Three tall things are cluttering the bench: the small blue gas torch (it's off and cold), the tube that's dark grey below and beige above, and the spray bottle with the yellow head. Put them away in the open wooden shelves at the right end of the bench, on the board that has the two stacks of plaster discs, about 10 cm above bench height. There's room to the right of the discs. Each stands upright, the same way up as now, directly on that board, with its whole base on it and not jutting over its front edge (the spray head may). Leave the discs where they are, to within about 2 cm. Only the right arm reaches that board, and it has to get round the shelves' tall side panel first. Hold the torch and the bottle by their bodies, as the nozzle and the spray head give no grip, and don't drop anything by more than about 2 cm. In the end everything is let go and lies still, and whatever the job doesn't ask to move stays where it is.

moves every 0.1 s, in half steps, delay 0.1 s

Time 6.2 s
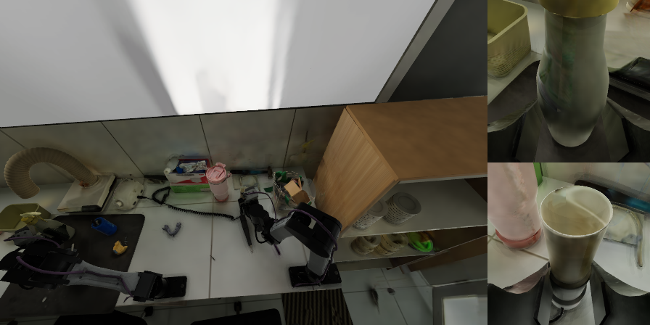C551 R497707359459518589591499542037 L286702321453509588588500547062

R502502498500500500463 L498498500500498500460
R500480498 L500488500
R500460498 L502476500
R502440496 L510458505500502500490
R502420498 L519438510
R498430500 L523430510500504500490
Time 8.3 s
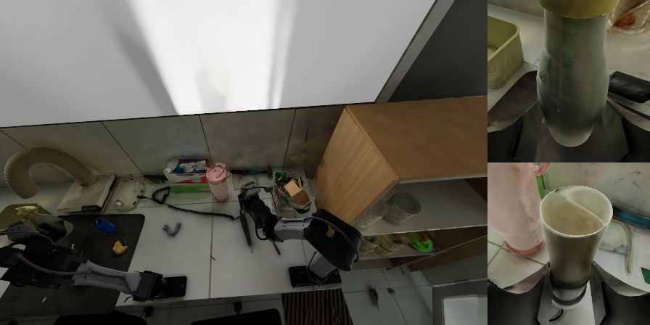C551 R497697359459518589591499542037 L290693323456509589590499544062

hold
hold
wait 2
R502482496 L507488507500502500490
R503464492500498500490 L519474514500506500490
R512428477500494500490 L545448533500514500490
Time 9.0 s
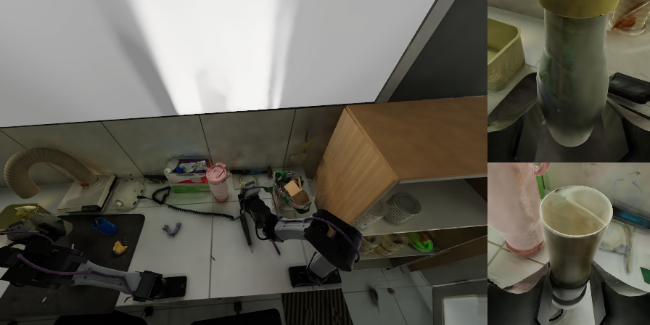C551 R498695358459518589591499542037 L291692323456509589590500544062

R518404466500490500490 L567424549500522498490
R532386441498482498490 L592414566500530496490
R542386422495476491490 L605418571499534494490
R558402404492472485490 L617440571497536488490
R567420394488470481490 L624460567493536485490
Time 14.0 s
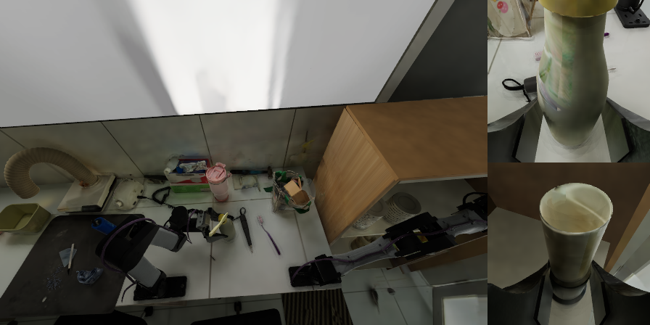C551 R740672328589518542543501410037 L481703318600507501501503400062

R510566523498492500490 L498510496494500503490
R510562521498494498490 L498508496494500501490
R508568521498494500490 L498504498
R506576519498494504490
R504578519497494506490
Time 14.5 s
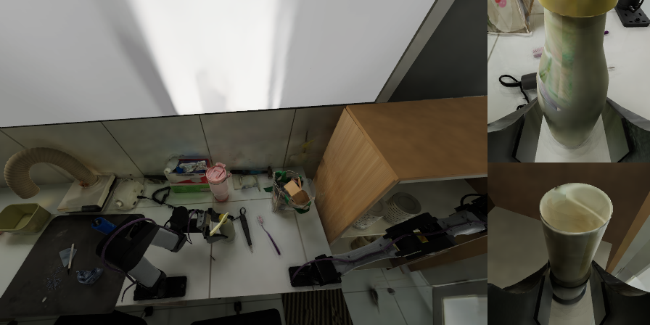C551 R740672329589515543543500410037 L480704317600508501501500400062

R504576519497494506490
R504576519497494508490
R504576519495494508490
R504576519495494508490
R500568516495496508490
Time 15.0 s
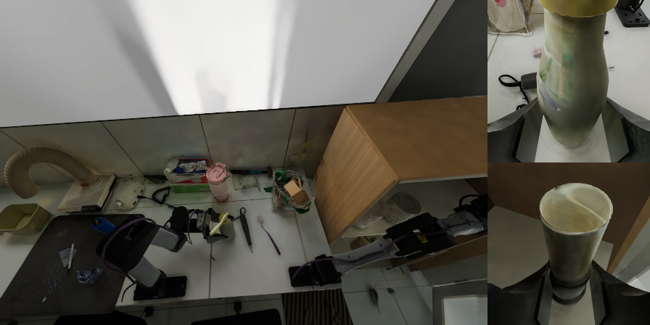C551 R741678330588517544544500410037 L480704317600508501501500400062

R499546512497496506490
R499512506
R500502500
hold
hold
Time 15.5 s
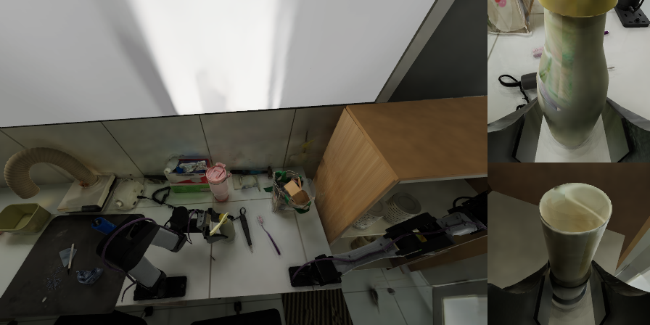C551 R741681332587518545546500411037 L480704317600508501501500400062

hold
R500502498500502500526 L500500498500502500525
R500502498500502500526 L500500498500500500525
R500502498500502500524 L500500498500500500522
R498506496
R485504490 L482502500
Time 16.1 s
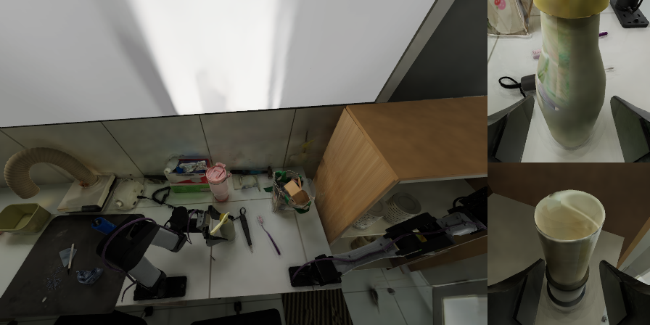C551 R741681332588517545546500411062 L480703317600507501501501400086

R474500483 L466500502
R439476468 L435492503498496502500
R413420451503504494500 L415482503500494502500
R382354437503508486500 L397480501502484502500
R367338430503512486500 L390490497498478504500
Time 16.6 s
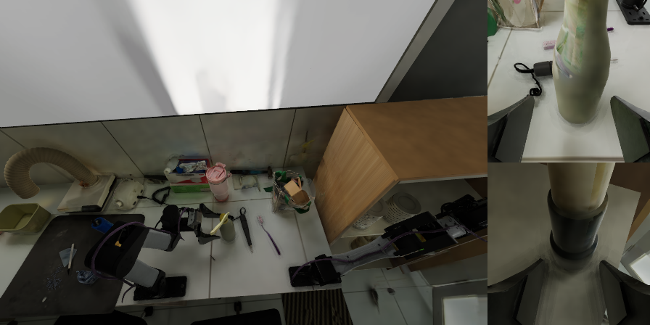C551 R723688327585529545546502411062 L465699321599507511511504401086

R359340421503518486500 L384510494491464505500
R356354413501524488500 L382522492487452507500
R352376410501530494500 L387530488483446506500
R349398410500532500500 L394532493481442506500
R341418409499534506500 L400530500479442508500
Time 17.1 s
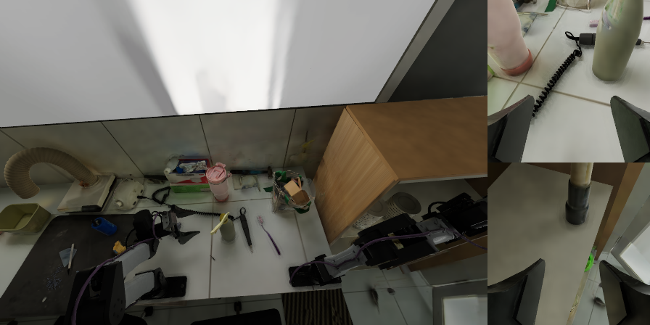C551 R693665314590523536537498407062 L440699325587511547547506412086

R334434412501534508500 L401532506477440510500
R326448416501532510500 L394528515475436511500
R324456417501532510500 L389522521475434511500
R319466427501528508500 L383514520474432513500
R314476430503526508500 L377504519476432514500
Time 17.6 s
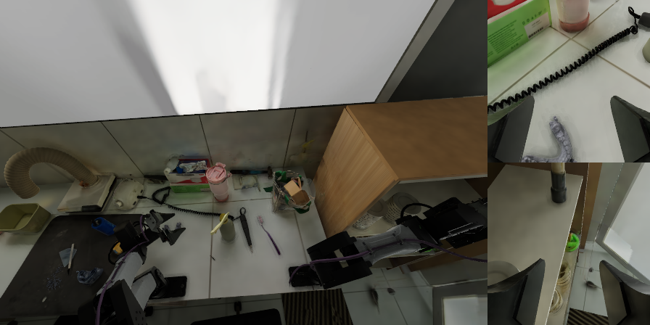C551 R664651301595520523524498403062 L422703328563521575576501435086

R312488428503522508500 L374496513479430512500
R313496426501518508500 L371496505477428508500
R312506428501510506500 L374494495477426504500
R312516434501504506500 L372490491478426502500
R308530450499488506500 L371484483480426502500
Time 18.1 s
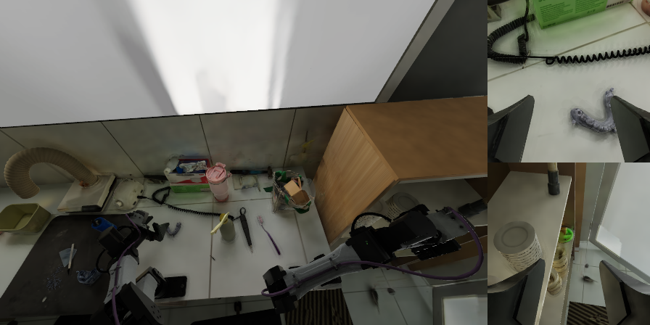C551 R628641290598510519520499402062 L399703329524533591597500474086

R305534466499474506500 L368480478480424502500
R320536489497448508500 L368478470482424500500
R332528511497426506500 L369476466482422500500
R366532516495418510500 L368474458484422498500
R396540509493422511500 L368474454484420496500
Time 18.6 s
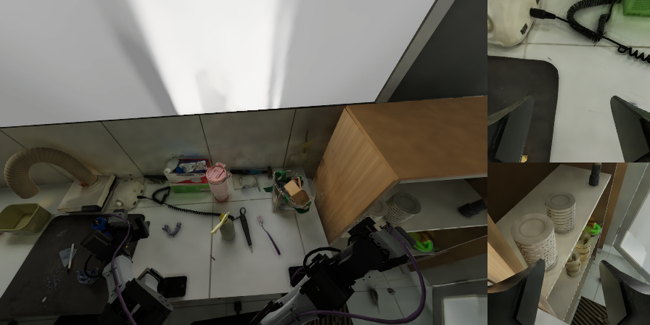C551 R596643292583507555555500417062 L376701325483542589598500519086

R416538511491420509500 L369476448486420495500
R425532510493416507500 L373476445486420495500
R435524503496422504500 L387474446490428495500
R444518500498424504500 L398472451492436499500
R449518503498428504500 L420472457494446499500
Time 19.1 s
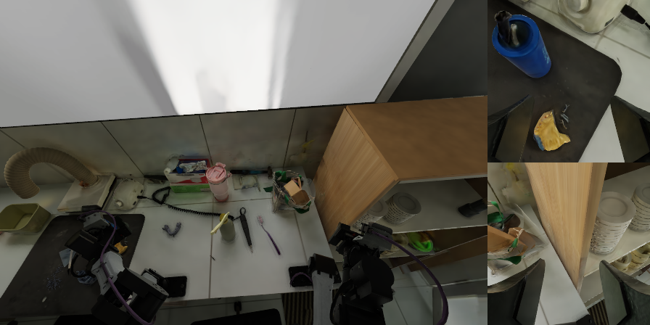C551 R581649302531516594595498469062 L355699318451551571582499557086

R453522505498428504500 L433474465496456502500
R448530515498430504500 L451474473498468504500
R441542524496430504500 L464476480498478504500
R418556536495438506500 L473474487499486506500
R397552544501446508500 L477472492499490506500
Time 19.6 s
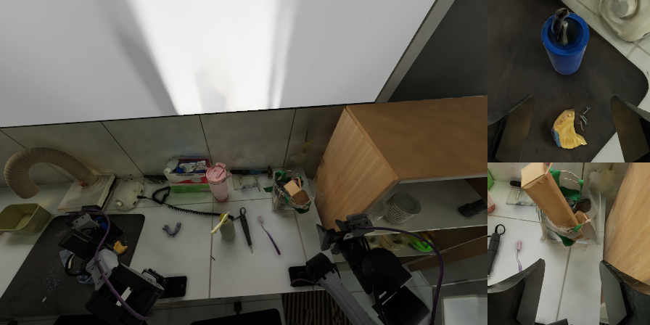C551 R562657308467523591594496535062 L349699314442553562572499569086

R382554552505464513500 L479474492499490506500
R373546559508474515500 L481474492499490506500
R365542560510486519500 L484478494500492504500
R353538557510486521500 L493490493
R342536534513486526500 L498496496
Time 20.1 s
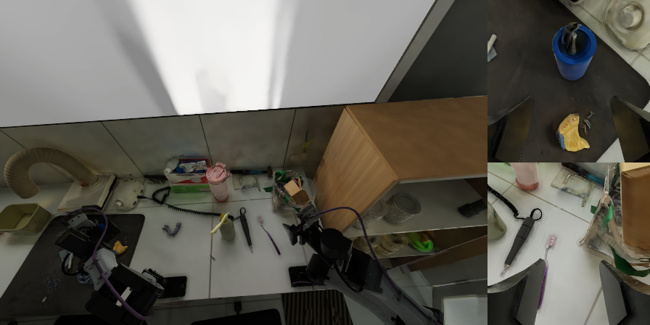C551 R534677318445530578580493560062 L347696314439551560570500572086

R347528522515496530500
R352520495518500536500
R359512481518506540500
R380502471517512546500 L500496502
R395492467515516550500 L500496502
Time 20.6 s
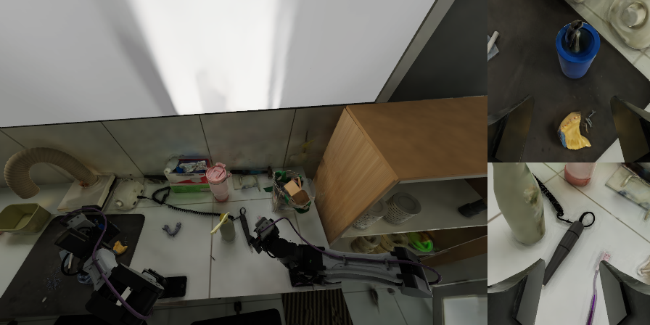C551 R501699312435528571570486570062 L347697313439553559569500572086

R419476471511518551500 L500496502
R436466475509520551500 L500494502
R457460486505520547500 L500496502
R469466489502516538500 L500496502
R484460498501516532500 L500496502
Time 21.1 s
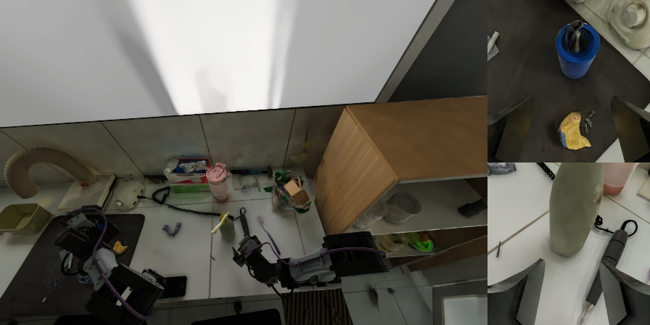C551 R490703305433515573572490568062 L347697313438552559569500572086

R491462505500514524500
R497466508498512518500
R499474508499510512500
R499480506499508510500
R499480506499508508500
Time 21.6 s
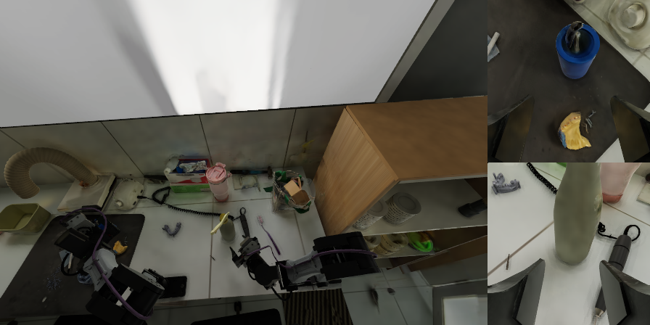C551 R490700305435510575576496565062 L347696313438552559569500572086

R498482504497506508500
R496486502497504506500
R496488500
hold
hold
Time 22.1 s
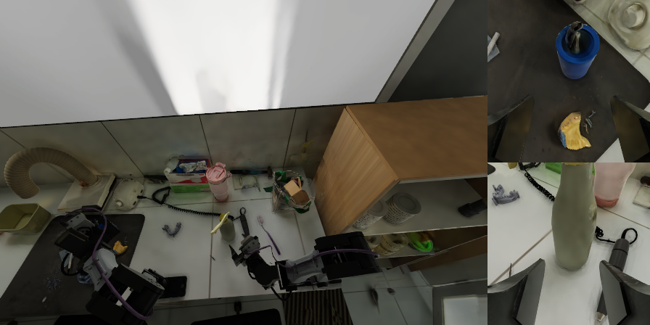C551 R489698306437508577577500563062 L347696313438552559569500572086

R500506498
R500504498
hold
hold
hold
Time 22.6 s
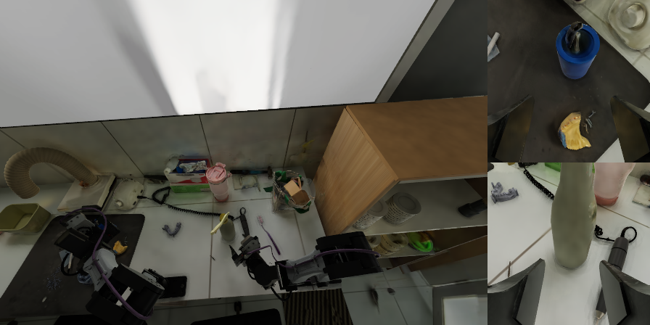C551 R490699306437509577577498563062 L347696313438552559569500572086

hold
R498500500500498500524 L489508511500500502486
R498500500500498500524 L480518520500500502486
R487506511500498500515 L462536540500500502491
R477512524 L450550557
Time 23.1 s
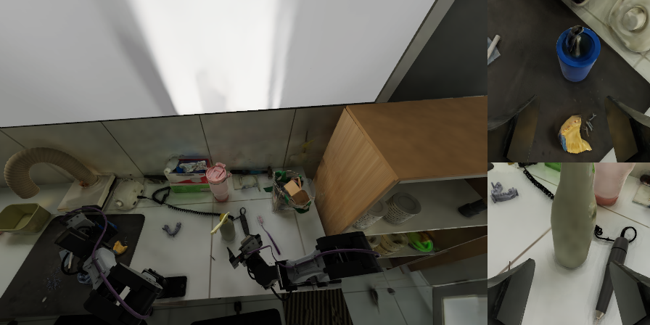C551 R489698306437509577577498563085 L345699315438552559569500572072

R459520544 L446546559
R445528563 L446532555503500506500
R441520562 L451514545505498509500
R444510555504492504500 L460512538505498509500
R454500539503490506500 L475508526504500504500
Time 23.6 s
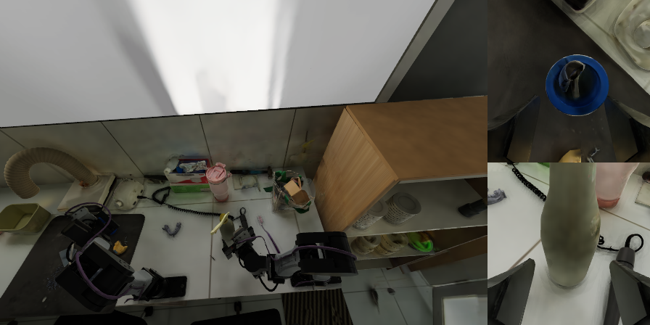C551 R482704317439511579579499561085 L336706324439553559569500572072

R462500534504492504500 L486510515
R476502520504492500500 L493510507
R487502513504494500500 L497512506
R493506505504494498500 L500516504
R497506508 L500518504
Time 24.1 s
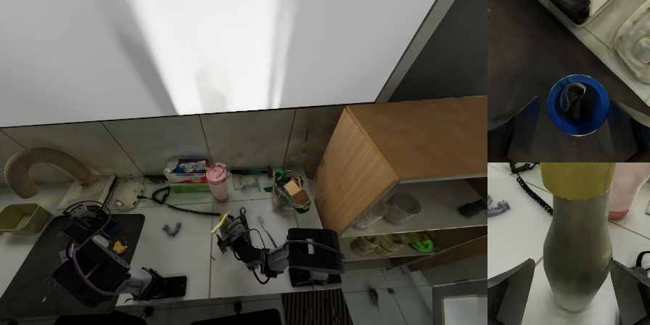C551 R477703320437509577578501563085 L335705326438551559569501572072

R499508508 L502516502
R499508508 L502508502
R501506506
R500502504
L502504500
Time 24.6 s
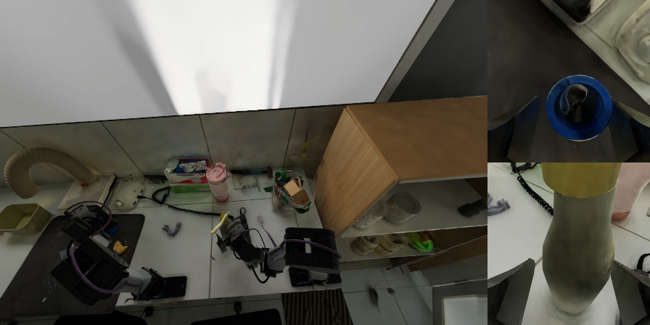C551 R477703321436509576577499564085 L334707326438552559569501572072

L502504500
R504504500 L502504500
R504504500 L502504498
R504504500 L502504498
R504504500 L502504498
R504504500 L502504498
R502504498
R502504498 L502502498
R502504498500502498460 L502504498500500500460
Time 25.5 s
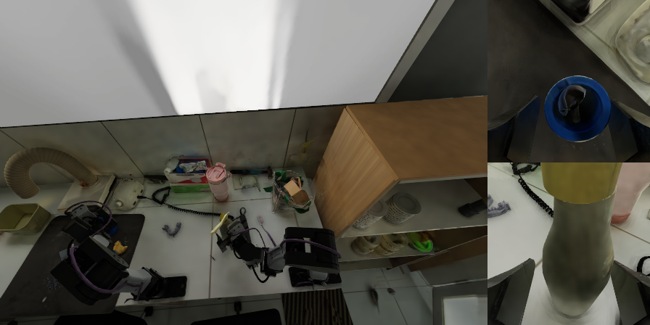C551 R477703321436508576577499564085 L335707326438552559569501572072

R502504498500502498460 L502502498500500500460
R504504500500502498460 L502502498500500500460
R500504498498500498460 L502502498500500500460
R500504498498500500460 L502502498500500500460
R500504496498500498460 L502502498500500500460
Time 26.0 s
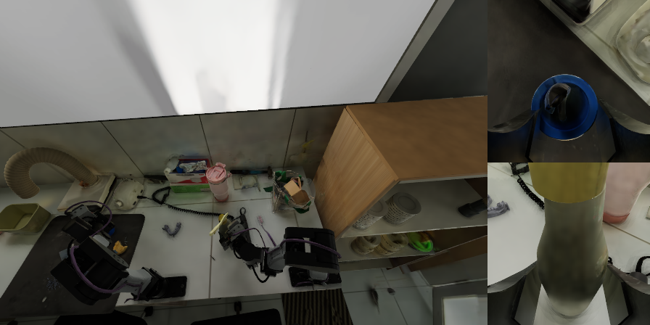C551 R477703321436508577577499564064 L334707326438552559569501572047

R504484498 L506486499
R508464501498498498490 L510470499
R516444502 L534452506500508500490
R520428502 L559434514500514500490
R514432503501498510490 L562432519502516502490
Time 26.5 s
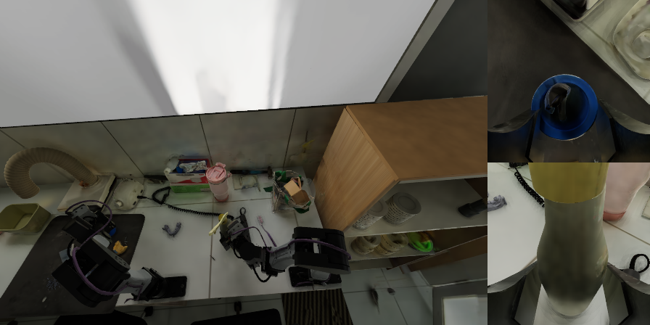C551 R479699320436512576576496565064 L340703327441552561572501569047

R508450505501500510490 L559444516502514502490
R501470506501500510490 L538468506500508500490
R500472504501500510490 L520484500
R495462506503500514490 L508488497
R493458505502500516490 L504484496
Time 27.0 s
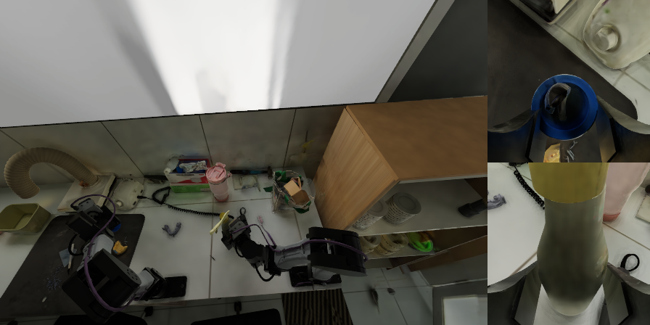C551 R481699320436515576576494565064 L345700329444553564575501566047

R493458505502500516490 L502482498
R494462503502500516490 L502480500
R494472503503500512490 L500480500
R494480501503500510490 L500482502
R496486502501500506490 L498486502
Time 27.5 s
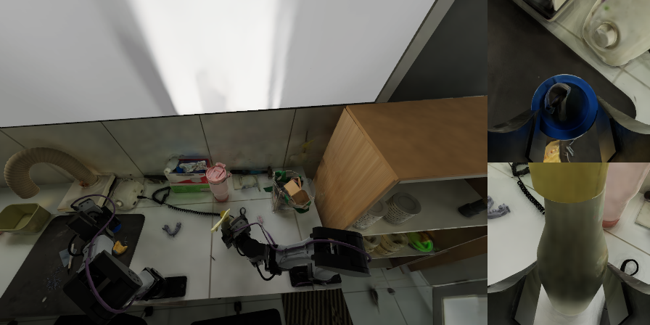C551 R480695321435511576576497565064 L346698328444553564575501566047

R498490502 L498492504
R498496502 L498492504
L496492504
L496492504
L496492504
L496494504
L496494502
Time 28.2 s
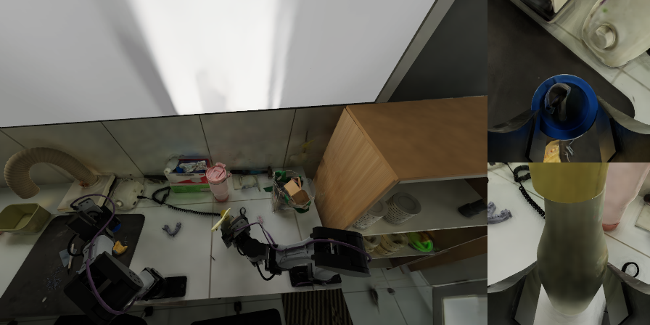C551 R480694321435509576576498565064 L346698329444552564575501566047

L498498502
hold
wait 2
R508484501 L516496504500504500490
R518468502 L533494507500508500490
R546440505500496500490 L569490515500518500490
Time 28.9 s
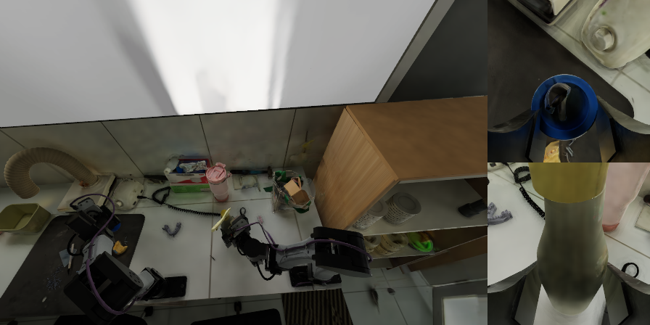C551 R481691321435508576576500565064 L347697330444552565576501564047

R570430505501492494490 L597490516500526500490
R604432503499490488490 L625504515496532496490
R627450495496488477490 L642526509491536493490
R643482483493488467490 L650542504487540491490
R646506473490488461490 L649548497485540490490
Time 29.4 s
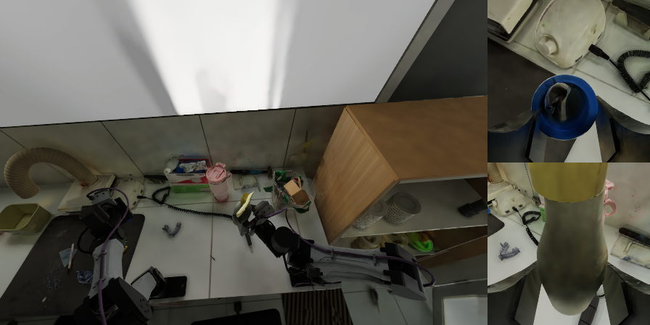C551 R506660324435493576575509565064 L373688338463545581591502541047

R645516461488492457490 L646550491485540490490
R643508455486496460490 L642548487485540492490
R645500443486502464490 L641550482484540494490
R647500439483510468490 L637550480484540494490
R649508439481522470490 L635548476486542497490
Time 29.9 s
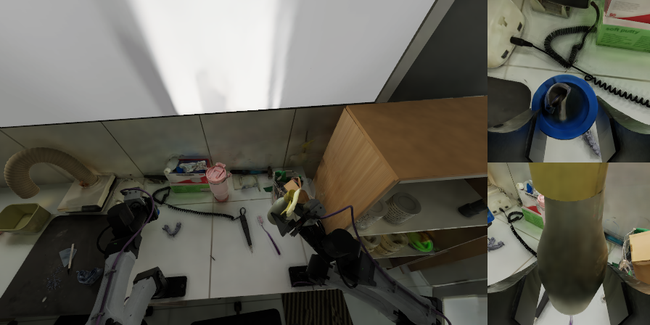C551 R538647315440494580580505560064 L405689339493546588600501508047

R656512448481534472490 L629546473486542499490
R658514454481556474490 L628544469486542501490
R646512451478562480490 L624542467486542501490
R629520455478580482490 L623542462488542503490
R609522455479582486490 L619538460490542503490
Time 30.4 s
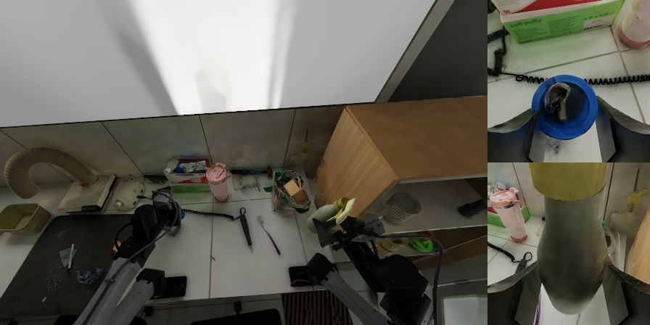C551 R567641306474499596596504526064 L432689335522548585597501475047

R585526457479584490490 L619536460490540503490
R567524457481576494490 L617534462489540505490
R553522457484574496490 L618528466493538505490
R546518461486574499490 L622518472498536502490
R542520462486576501490 L621506474504534498490
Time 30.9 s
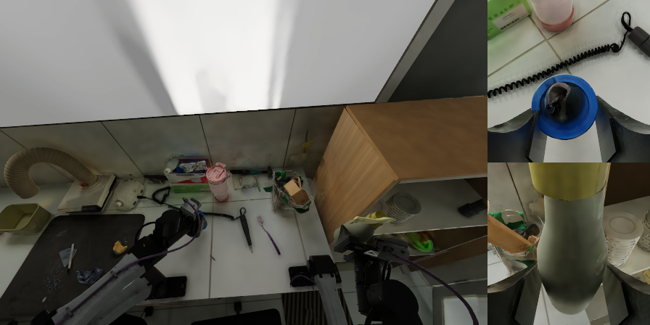C551 R584642295539503592592502461064 L458696324547555569582501443047

R540516460488576501490 L621498478509530495490
R538516462490574501490 L594512488509522493490
R540516462492574503490 L569532495507512493490
R550522465491574505490 L536540506507504493490
R560526468493576505490 L516552506506498497490
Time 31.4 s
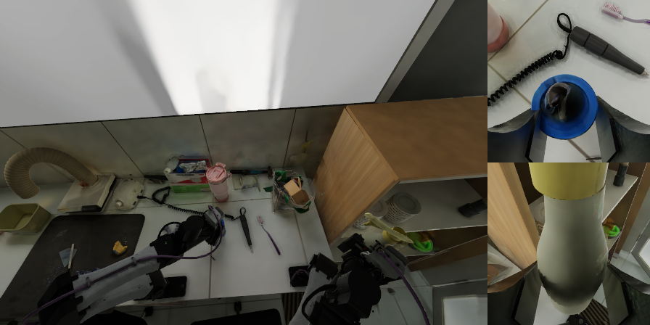C551 R592643284584505554554501416064 L477699319560553560570500429047

R599530478493576505490 L502554502
R631528481496578504490 L498548502
R664522507498558502490 L498540504
R686516527500540500490 L496536504
R691504556503514494490 L494532501
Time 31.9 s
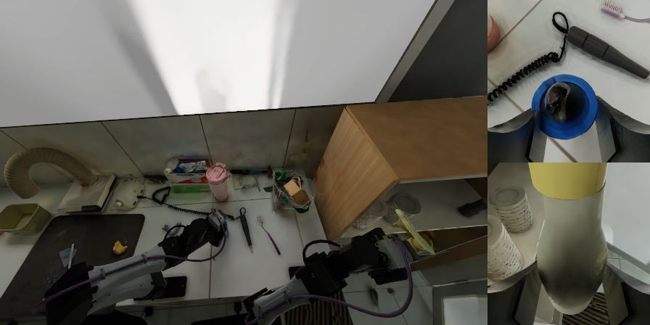C551 R614652279599513507508498400064 L478704320561551561570501429047

R687492578503494488490 L492528499
R682478589506482483490 L490528497
R679472593508474481490 L488530497
R678470591508470481490 L488532497
R673466594506464481490 L488532495
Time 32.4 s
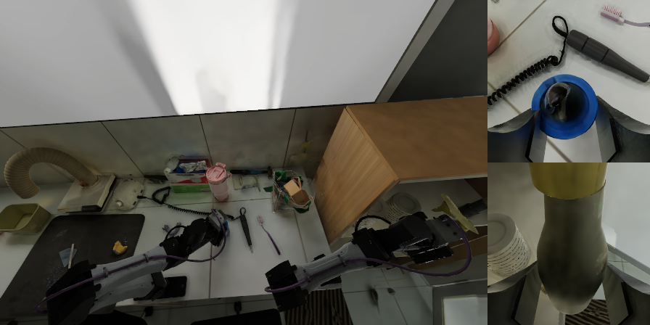C551 R650658294597519514514499401064 L478705320561550561571501429047

R669450598506458477490 L488526497
R666430602509456471490 L494512497
R666430604509454471490 L500502502
R664448606506452477490
R660476605506452483490
